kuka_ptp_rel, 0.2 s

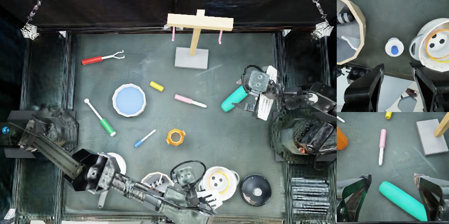R joints -39 -34 52 -153 -37 140, 135 -207 163, 16 62 -76, 97 -25 0, 64. L joints -20 57 -70 -1 103 -131, -207 -69 108, -1 0 -100, 34 -94 0, 39. Camera -3 -5 843, 11 3 -99, 1 -100 -3

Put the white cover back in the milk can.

R: GRIP(65.2)
L: PTP_REL {A1 -0.22, A2 -1.71, A3 5.23, A4 0.41, A5 -3.44, A6 -0.12}
L: GRIP(29.4)
